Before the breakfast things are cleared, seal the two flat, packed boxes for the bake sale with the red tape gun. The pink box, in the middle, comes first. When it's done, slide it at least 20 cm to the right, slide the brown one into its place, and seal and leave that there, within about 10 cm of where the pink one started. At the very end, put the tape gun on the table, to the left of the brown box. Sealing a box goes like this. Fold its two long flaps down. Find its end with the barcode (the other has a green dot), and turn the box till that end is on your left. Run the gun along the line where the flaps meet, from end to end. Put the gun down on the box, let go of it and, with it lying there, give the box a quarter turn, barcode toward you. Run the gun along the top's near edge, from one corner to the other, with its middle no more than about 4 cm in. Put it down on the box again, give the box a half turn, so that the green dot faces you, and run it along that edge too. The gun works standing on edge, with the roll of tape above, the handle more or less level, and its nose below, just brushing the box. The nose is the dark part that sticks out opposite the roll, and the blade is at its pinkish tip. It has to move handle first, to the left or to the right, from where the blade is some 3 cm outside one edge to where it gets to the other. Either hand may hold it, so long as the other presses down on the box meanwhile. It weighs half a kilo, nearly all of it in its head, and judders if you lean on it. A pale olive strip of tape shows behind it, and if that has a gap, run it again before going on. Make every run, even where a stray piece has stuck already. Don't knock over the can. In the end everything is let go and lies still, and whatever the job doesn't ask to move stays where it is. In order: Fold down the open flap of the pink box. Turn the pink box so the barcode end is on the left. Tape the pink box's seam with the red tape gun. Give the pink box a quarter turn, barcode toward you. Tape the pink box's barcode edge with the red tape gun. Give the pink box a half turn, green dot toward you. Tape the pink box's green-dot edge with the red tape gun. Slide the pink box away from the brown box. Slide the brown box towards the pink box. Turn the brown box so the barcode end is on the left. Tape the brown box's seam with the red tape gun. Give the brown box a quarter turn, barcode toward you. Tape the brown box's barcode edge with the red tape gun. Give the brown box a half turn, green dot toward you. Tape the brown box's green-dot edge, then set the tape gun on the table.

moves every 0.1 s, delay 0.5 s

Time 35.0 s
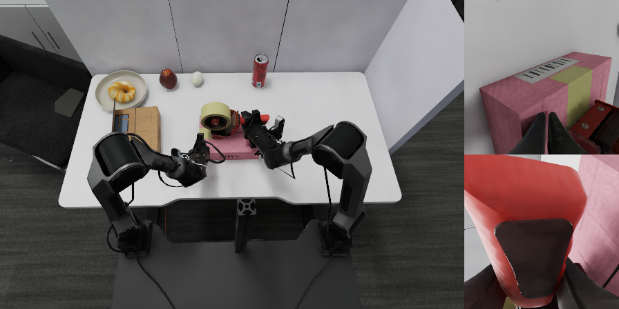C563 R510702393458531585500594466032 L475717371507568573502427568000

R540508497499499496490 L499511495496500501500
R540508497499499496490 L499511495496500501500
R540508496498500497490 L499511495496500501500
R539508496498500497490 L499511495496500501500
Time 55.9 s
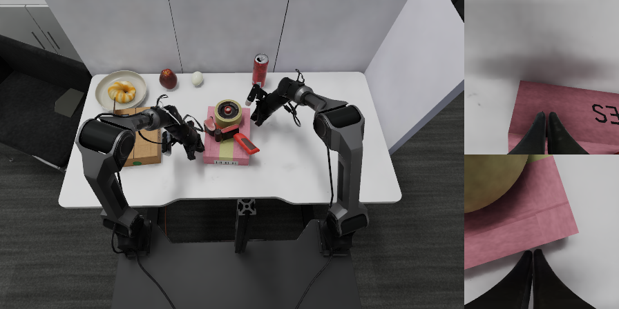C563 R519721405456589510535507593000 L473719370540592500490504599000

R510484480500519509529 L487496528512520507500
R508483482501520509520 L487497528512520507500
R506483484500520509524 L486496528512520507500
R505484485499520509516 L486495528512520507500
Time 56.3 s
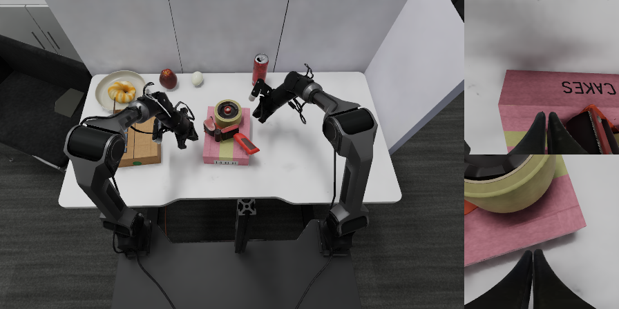C563 R520709399452587510536509593002 L468708376540592504500495600000

R503489488497519508518 L486495529512520507500
R502493490495519508512 L486495529512520507500
R500499491493519507506 L486495529512520507500
R499503490492519506500 L486495529512520507500
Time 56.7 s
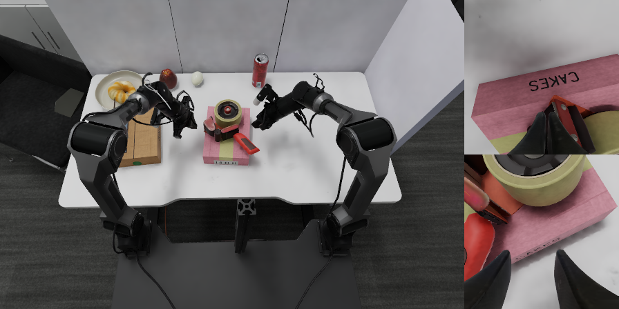C563 R519702388445582514548518586037 L467705386537592510521481596000

R504504498496515503500 L487498519508514506500
R506506500497513502500 L488500517507512506500
R506508501498513501500 L488500516506511506500
R507509501498513500500 L488500516506511506500
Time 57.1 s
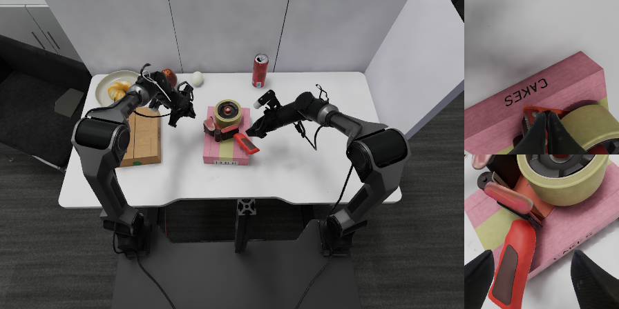C563 R516698379439577517558529576060 L465702395536592516541469586000

R507508503499512500500 L488500514505510506500
R508508508501510499500 L488501512505509505500
R509508512502508498500 L488501511504508505500
R509508515503507498500 L488501511504507505500
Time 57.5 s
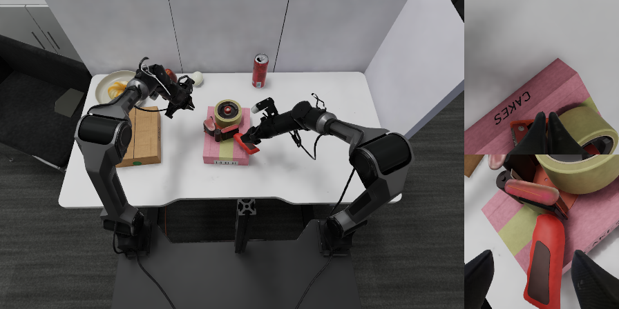C563 R512699372436575516564540566060 L464699402536591520555462575000

R509510515503506498500 L489501511504506504500
R509513515502506497500 L489501510504506504500
R510514514502506497500 L489501510504506504500
R512512514502505497500 L489502507502504504500
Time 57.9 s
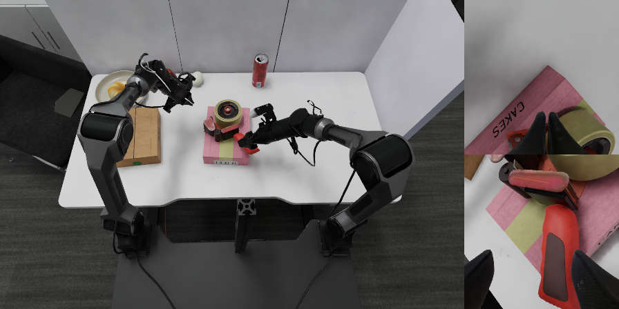C563 R510701369436575518567543560060 L463698406536591522563460567000

R513509513502505497500 L490503505501502503500
R514508513502505496500 L490504503500501503500
R514508513502505496500 L490504503500501503500
R514508513502505496500 L490504503500501503500
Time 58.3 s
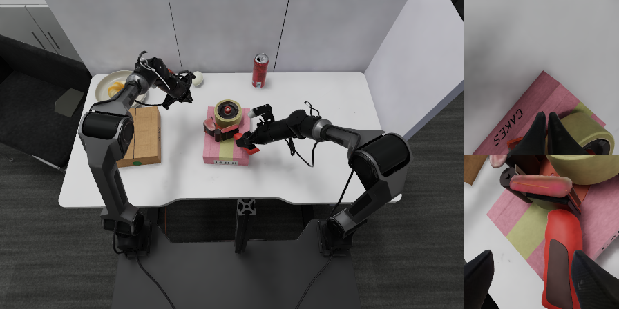C563 R509702369435574519568544559060 L463697409536591523567458561000

R512507510502504497500 L490504503500501503500
R509505507501503498500 L492503502
R506503504 L495502501
R503501502 L498501500
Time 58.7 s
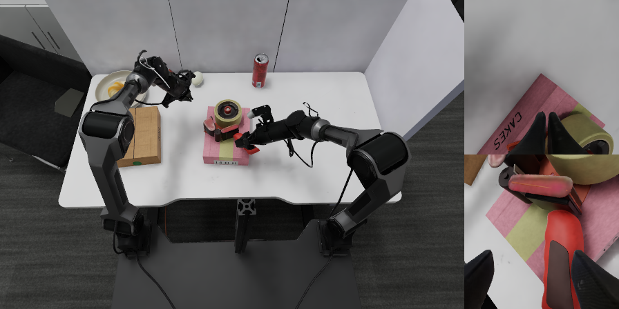C563 R508702370435574519568544559060 L463697410536590524569457559000

hold
hold
hold
hold
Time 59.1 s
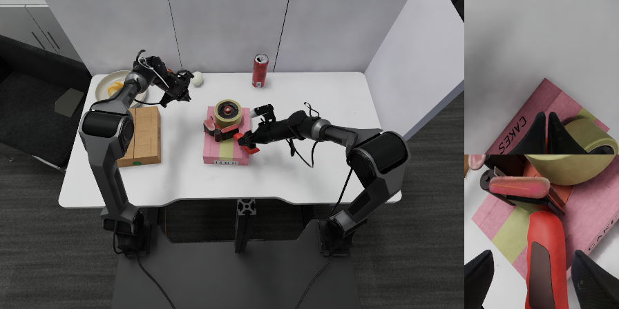C563 R511704372438575523571542556060 L461698410534591524570459559000

R493508502500499500500
R487516505500498500500
R482521507500498500493
R479520508501499501493
R481515508501500502493
R485511507
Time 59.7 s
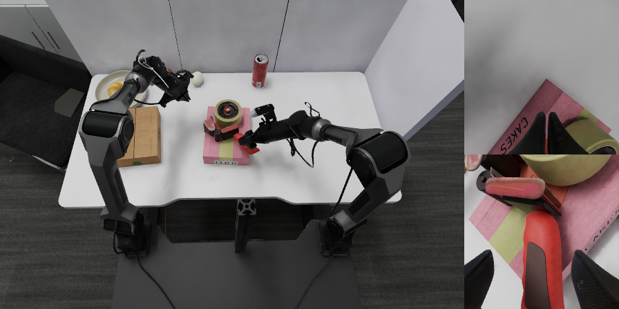C563 R511705372438575523571541557060 L460698410533591524570459558000

R488506506501501502495
R489504504
R493501501500501501494
R497499499499500501495
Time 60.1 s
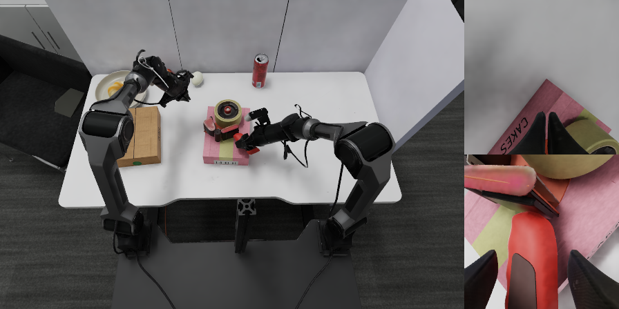C563 R508713374440577521571540558053 L460698410533591524570459558000

R498499498499500500460
R497499497499500501460
R497498498499500501468
R497498498499500501468
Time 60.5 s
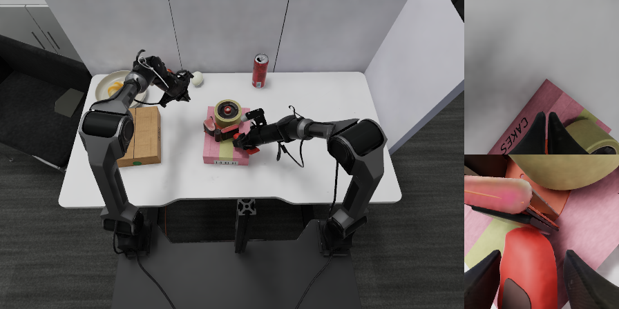C563 R505715376439576523571540558046 L460698410533591524570459558000

R497499497499500501468
R496492498
R495486499500499502490
R496477500
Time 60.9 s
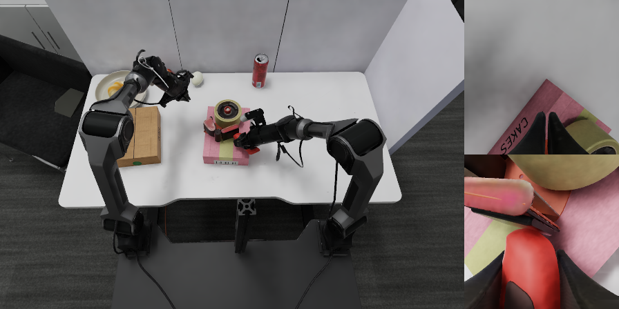C563 R505715376439576523571540558033 L460698410533591524570459558000

R495468500
R496461500501500503490
R496456501502500503490
R495462502503499503490
R493466507505499504490
